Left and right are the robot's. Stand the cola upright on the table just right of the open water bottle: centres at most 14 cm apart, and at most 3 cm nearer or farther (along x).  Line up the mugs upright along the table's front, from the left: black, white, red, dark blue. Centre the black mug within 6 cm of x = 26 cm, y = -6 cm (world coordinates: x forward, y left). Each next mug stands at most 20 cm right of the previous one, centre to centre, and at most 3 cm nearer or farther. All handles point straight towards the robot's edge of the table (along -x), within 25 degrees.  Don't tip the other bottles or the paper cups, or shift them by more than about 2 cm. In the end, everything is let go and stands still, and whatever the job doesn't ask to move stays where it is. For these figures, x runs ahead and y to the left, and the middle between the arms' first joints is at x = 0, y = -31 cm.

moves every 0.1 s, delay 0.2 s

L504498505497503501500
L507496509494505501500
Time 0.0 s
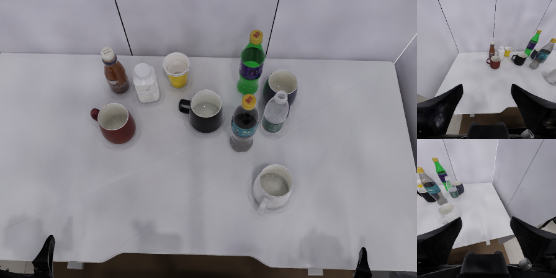C566 R583676265522550584597491479100 L417671277504545589600500495100

L513492518488510502500
L519489524485514502500
L525488531483517503500
L528488534482518503500
L531489538482520503500
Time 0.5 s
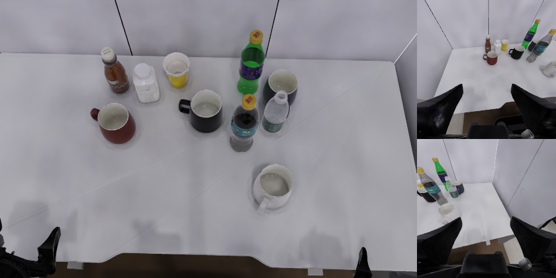C566 R583676265522550584597491479100 L421670283511557581599503485100

L532491539481520503500
L535495542482520504500
L537498544483520503500
L540503549485521503500
L543507552487521503500
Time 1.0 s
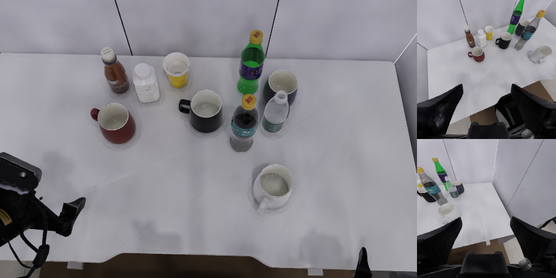C566 R583676265522550584597491479100 L433667299524577559592502460100

L546512555490521502500
L547515556491521502500
L549519557493521501500
L550520558496520500500
L550523556498520500500
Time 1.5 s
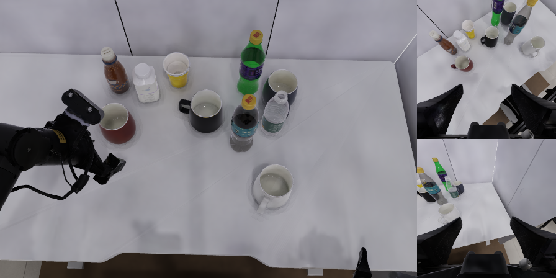C566 R583676265522550584597491479100 L451672322532588536577498436100

L550525556499519499500
L550527555501519499500
L550530554502518498500
L550533551504518497500
L550535549505517497500
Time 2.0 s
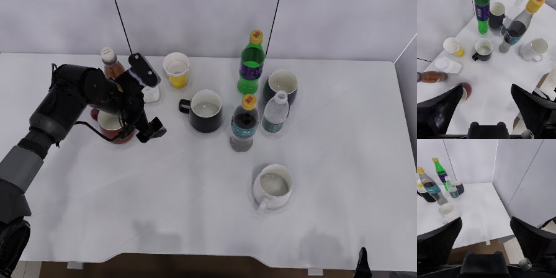C566 R583676265522550584597491479100 L471684346539589524558496419100

L547535544505516496500
L543533540506514496500
L534527528504512497500
L526522519503509497500
L520523509501506498500
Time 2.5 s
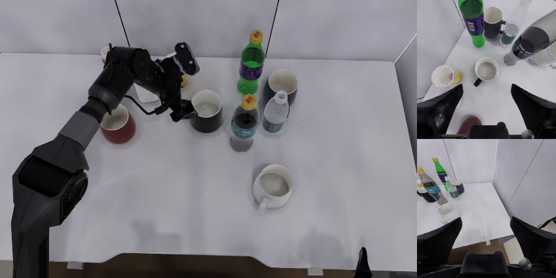C566 R583676265522550584597491479100 L489700366546587520540500408100

L516526504500504498500
L512518501
L510508500
L507502499
L506500498
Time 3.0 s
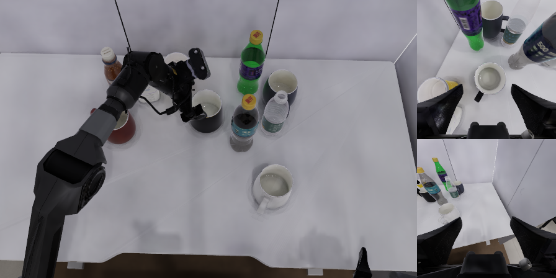C566 R583676265522550584597491479100 L495710370548586518534501406100

L506500498
L506501497
L505501498
L503501499
hold
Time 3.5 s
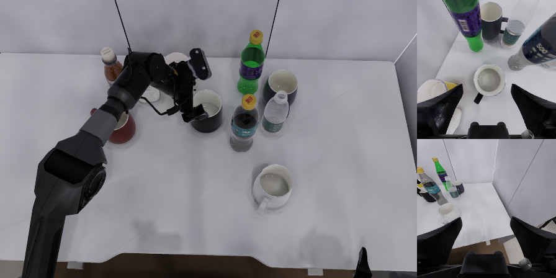C566 R583676265522550584597491479100 L496710369549585518533501406100

hold
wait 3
L505511500500497500500
L510523500500494500500
L511532502499494500500
L510537503499494500500
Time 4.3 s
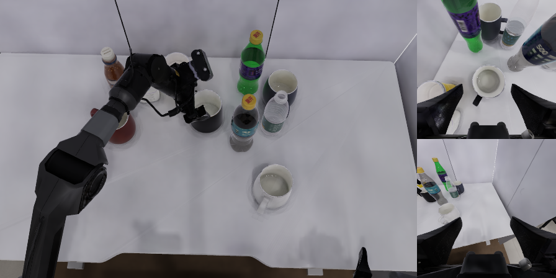C566 R583676265522550584597491479100 L497712369550585518534501406100

L506532504499496501500
L504525504
L503516503
L502510503
L501504503
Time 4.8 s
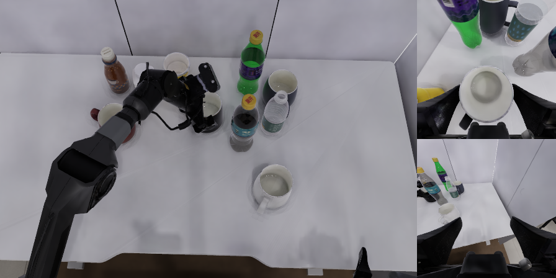C566 R583676265522550584597491479100 L501725369548586519538499408100

L500500503
L500498502501499500460
L500498502501499500460
L500498502501499500460
L500498502501499500460
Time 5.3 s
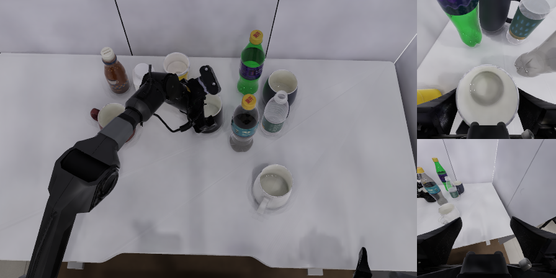C566 R583676265522550584597491479100 L501727370548586519539499408091

L500498502501499500460
L500489502
L500481501
L500468501
L500456501
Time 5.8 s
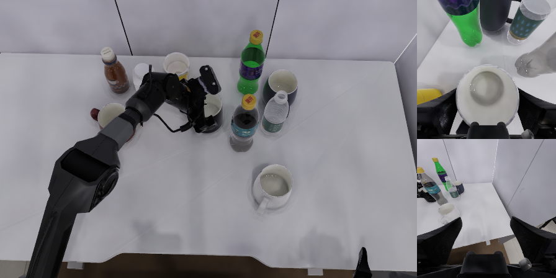C566 R583676265522550584597491479100 L501727370548586520539499408091

L501458503
L502466504504501498490
L502473504504501498490
L501476504504501498490
L501476504504501498490
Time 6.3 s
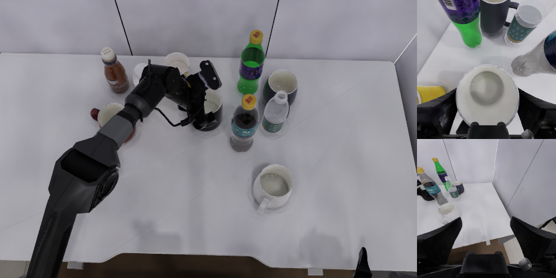C566 R583676265522550584597491479100 L501722369546587517540497408091

L501477505504500498490
L501479505504500498490
L501484504503500498490
L500492502
hold
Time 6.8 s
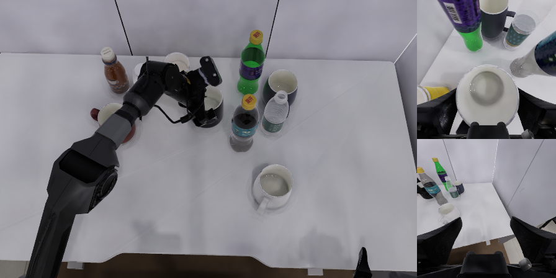C566 R583676265522550584597491479100 L501717370547586519539499408091

L499502500
L499502500
L499502500
L499502500
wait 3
L497497499500495500490
L493492499500490500490
L486484498500482499490
L481478499502476499490
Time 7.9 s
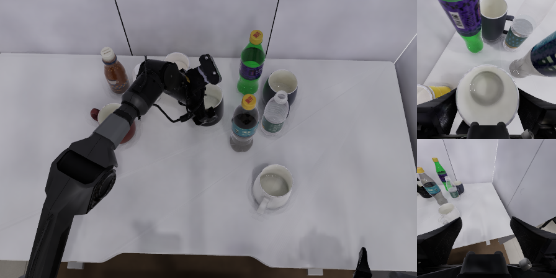C566 R583676265522550584597491479100 L501716369547586520541499409091

L475475495502471499490
L472475492502469500490
L470478486502468500490
L468481481502468500490
L465485476502468500490
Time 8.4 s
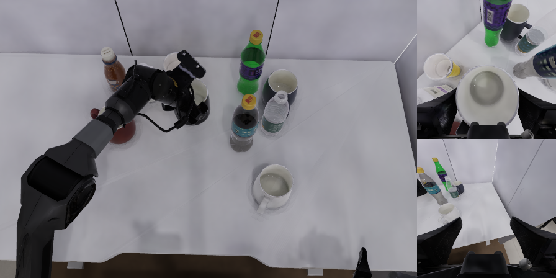C566 R583676265522550584597491479100 L490708366537586534570498429091

L463487473502468500490
L460491470503468500490
L458494468503469500490
L456499465503469500490
L455504462503469500490
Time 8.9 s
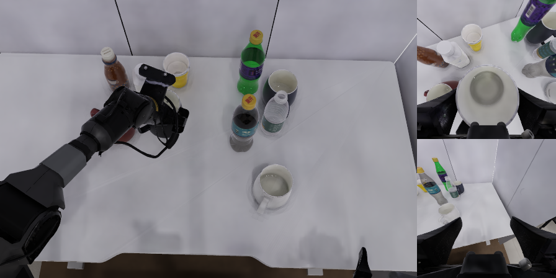C566 R583676265522550584597491479100 L472702354516587546595499468091

L455510462503471501490
L456514463503473501490
L454520463502473501490
L452525461502472501490
L450530459502472502490
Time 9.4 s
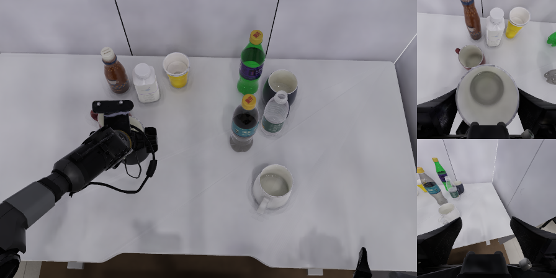C566 R583676265522550584597491479100 L451704336494587549599500512091

L449534459502473502490
L455534465501477502490
L462533471501481502490
L475530483501488503490
L485529491501494503490
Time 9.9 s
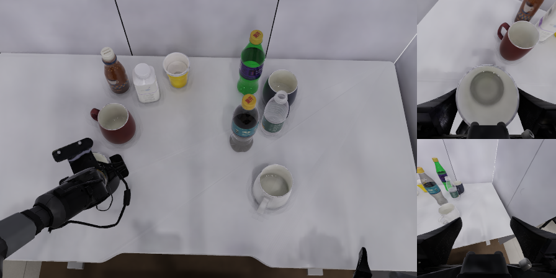C566 R583676265522550584597491479100 L431716318476586544587500549091

L492524498500499503490
L495521499499501503490
L494516498499501504490
L494514497498501505490
L493511497498502505490
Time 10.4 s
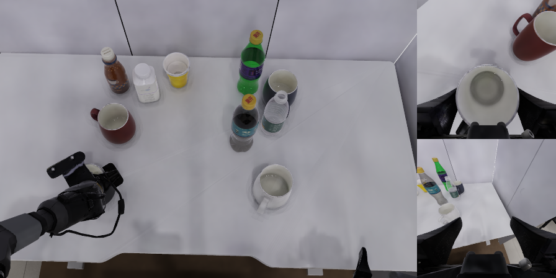C566 R583676265522550584597491479100 L428724315474586544582496557091

L493509497497502505490
L493507497497502505490
L493507496497502505490
L493507496498502505490
L493507496498501505490
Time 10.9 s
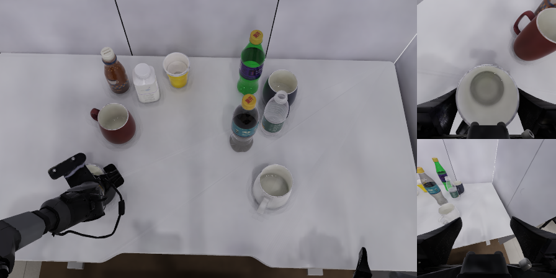C566 R583676265522550584597491479100 L428725316474586545582495557091

L494505497498501504490
L496503498499500503490
L497501499
L497501499
L498501498
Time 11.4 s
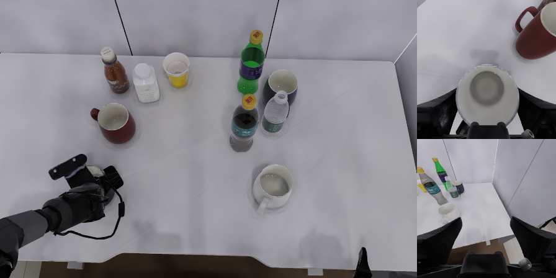C566 R583676265522550584597491479100 L427727315472585544583498556091

L498501498
L499501499
hold
hold
hold
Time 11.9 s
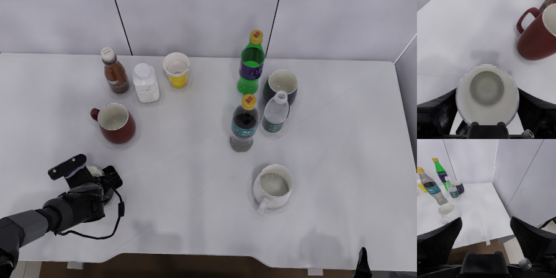C566 R583676265522550584597491479100 L426727315471585544583499556091

L500501499499501500514
L500500499499501500510
L500500499499500500508
hold
hold
hold
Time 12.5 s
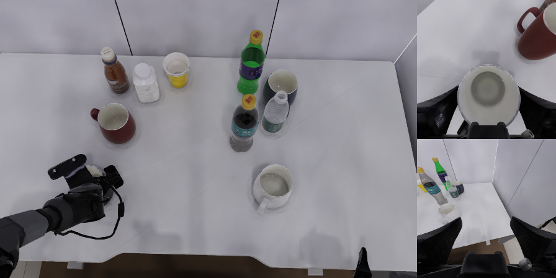C566 R583676265522550584597491479100 L426727315470585544583501556099

R497503508497498502500 L503493500
R493505515493496503500 L504485499501500499500
R486509527488494505500 L506472497
R482512535485492506500 L508462496
R475514541484492507500 L504456492502503498500
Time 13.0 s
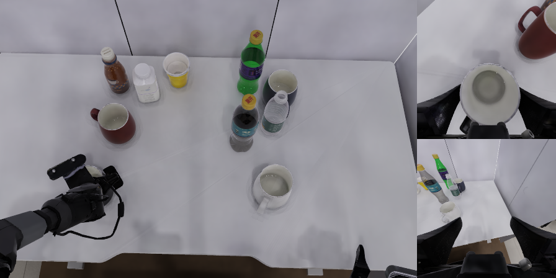C566 R582677267519555581598492482100 L426725314470585543583501556099

R470515543484492507500 L500454488502506498500
R467514543484494505500 L493452484503511498500
R462514543485494506500 L488451481505516498500
R459514542487496504500 L484452478507519498500
R459516542488497502500 L480456474508521499500
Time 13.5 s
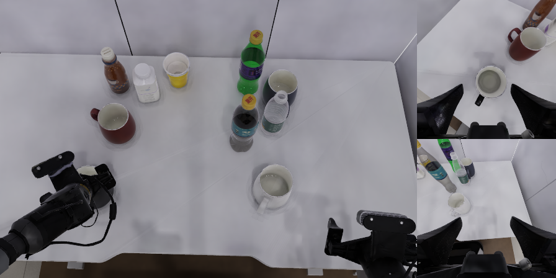C566 R572685283504576565600499496100 L426707310475584547587498550099

R454518540488497501500 L481462471509521501500
R452520540488498501500 L484464471511521503500
R451523538490498500500 L488467470512520505500
R451526537491499499500 L491467470514519506500
R458527532494499499500 L495472472514517507500
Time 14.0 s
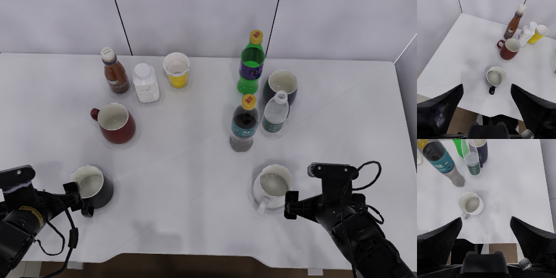C566 R555693298499589546600501500100 L418689301491578563597492524099

R465526528496500499500 L499475474513515507500
R479527521 L502480479511511506500
R489528516 L503483482510508506500
R496518510 L504488490507505504500
R499510505 L505491497505503502500
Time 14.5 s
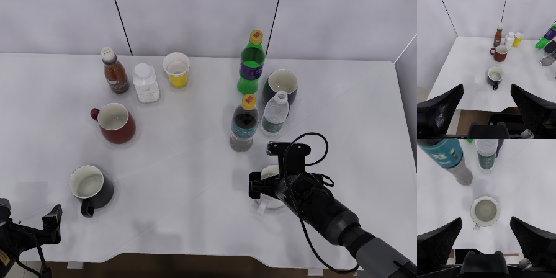C566 R541706309500593536600500500100 L416678290499565576600498503099

R501504502 L505493501504503500500
R502503501 L503493501504502500500
R502503501 L501493501504500500500
R502503501 L499494501503499500500
R502502500 L498495502
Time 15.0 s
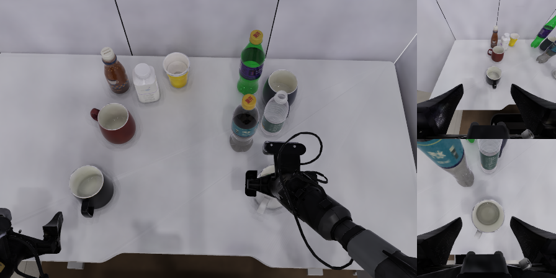C566 R540708311500593538600500500100 L417677288502563578600500498099

L500496502
L500496502
L499496502
L499497501
hold
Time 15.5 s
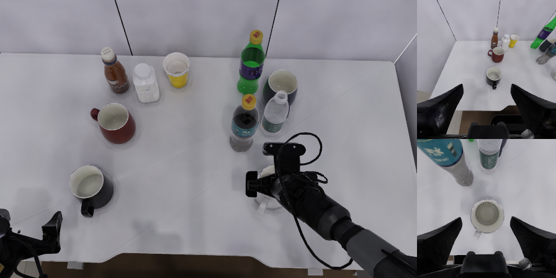C566 R540709311500593538600499501100 L417676288501562579600499499099

hold
hold
hold
R501515503
R501530506
R501537508
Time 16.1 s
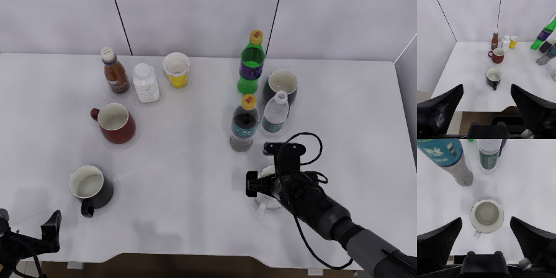C566 R540710311500593538600499501100 L417675288501561579600500499099

R499536508
R498525507
R499517505
R499510503
R500507502
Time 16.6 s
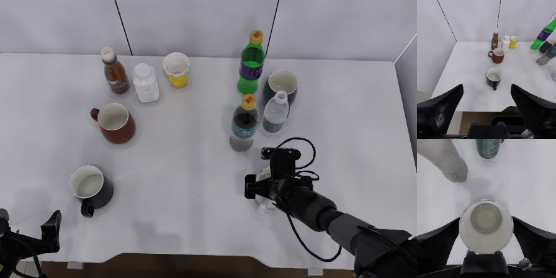C566 R541723313501593537600499501100 L417675288501561579600500499099

R500504501
R500502501
R500501500500500500460
R500501500500500500460
R500501500500500500460
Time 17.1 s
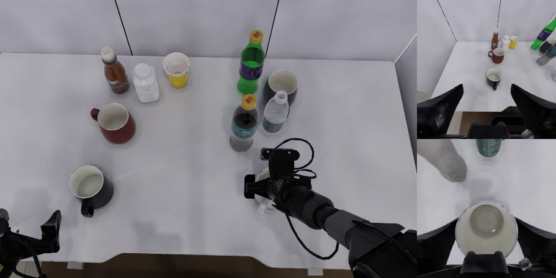C566 R541725314500593538600499501095 L417675288501561579600500499099

R500500500500500500460
R500500500500500500460
R500492500
R500483500
R500470500
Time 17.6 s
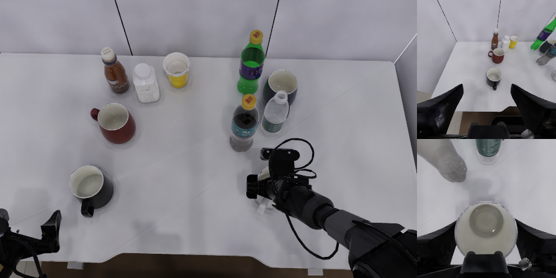C566 R541725314500593538600499501090 L417675288501561579600500499099

R499458502
R496462505
R494473506503500503490
R494483506503499503490
R495487506503499502490
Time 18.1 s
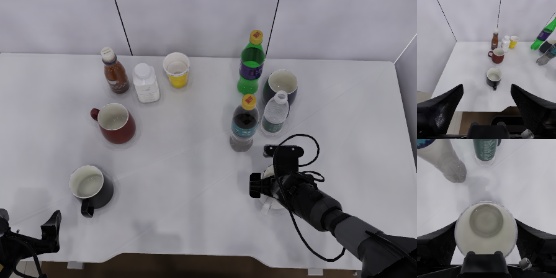C566 R542718313502594535600497500090 L417675288501561579600500499099

R495487507503500502490
R495486507503500502490
R495488506503500502490
R497493504
R498497501
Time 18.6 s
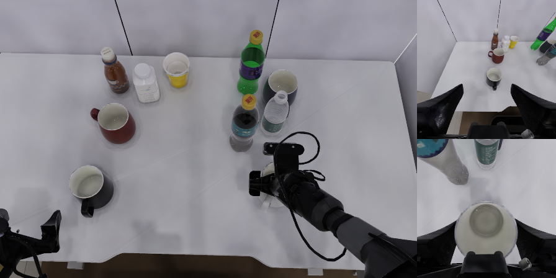C566 R541715313501593536600498500090 L417675288501561579600500499099

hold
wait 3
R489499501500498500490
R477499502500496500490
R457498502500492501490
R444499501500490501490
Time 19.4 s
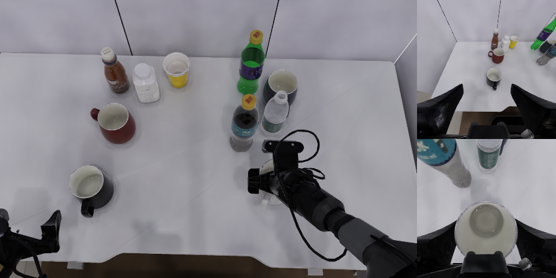C566 R540714314500593538600499502090 L417675288501561579600500499099

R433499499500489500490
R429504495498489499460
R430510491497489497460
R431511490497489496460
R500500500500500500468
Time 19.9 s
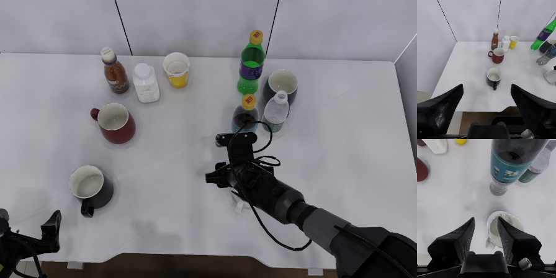C566 R513709318490591541598503518039 L417675288501561579600500499099

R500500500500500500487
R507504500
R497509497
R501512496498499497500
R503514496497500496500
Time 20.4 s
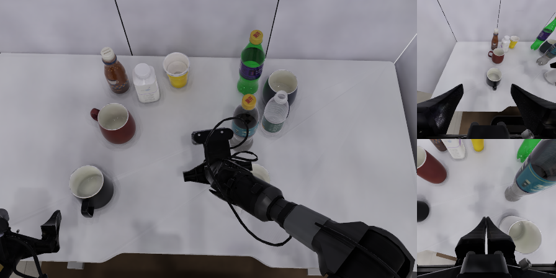C566 R503706319486589543597505522000 L417675288501561579600500499099

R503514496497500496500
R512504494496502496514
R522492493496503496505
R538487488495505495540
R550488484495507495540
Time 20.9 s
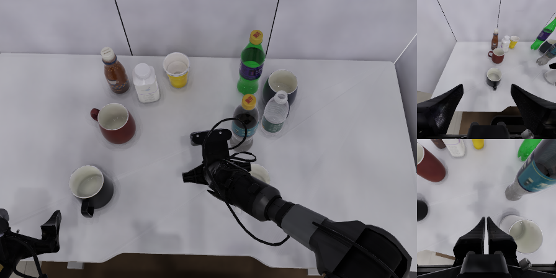C566 R504706318487590541597503522005 L417675288501561579600500499099

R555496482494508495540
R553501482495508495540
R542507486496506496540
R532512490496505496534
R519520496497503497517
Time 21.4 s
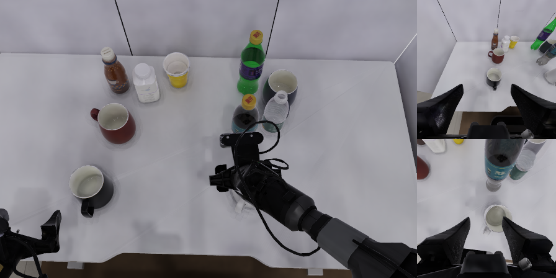C566 R520701312495592538599500513074 L417675288501561579600500499099

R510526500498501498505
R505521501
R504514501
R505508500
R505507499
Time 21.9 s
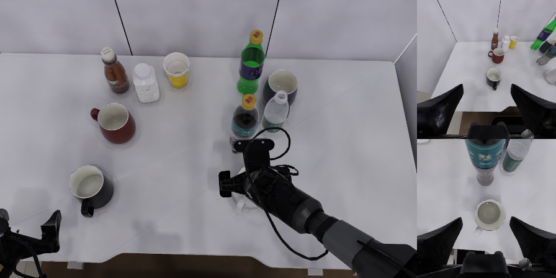C566 R525706311498593536599499511098 L417675288501561579600500499099

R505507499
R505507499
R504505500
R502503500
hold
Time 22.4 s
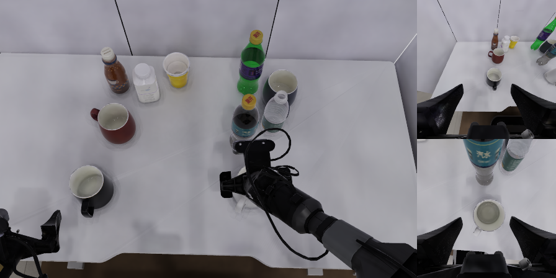C566 R526707311498594535599498510098 L417675288501561579600500499099

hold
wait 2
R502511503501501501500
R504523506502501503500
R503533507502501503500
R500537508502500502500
